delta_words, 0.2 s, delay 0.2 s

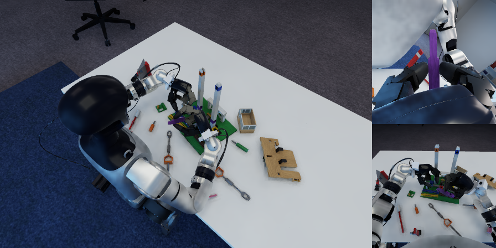R -38 628 464, -100 4 0, -2 -65 76, 15, tips -12 73 127, -12 96 125, -49 43 59. L -19 675 556, -5 48 -88, 97 -19 -16, 27, tips 7 64 126, 9 99 133, 46 40 57. Camera 794, 0 81 58, 100 0 0

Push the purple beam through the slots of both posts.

R left 4 up 2 near 1 tipaway 1 ccw 1 tipleft 1 close 15i500500500 L right 0 tipaway 0 open 6t500501500
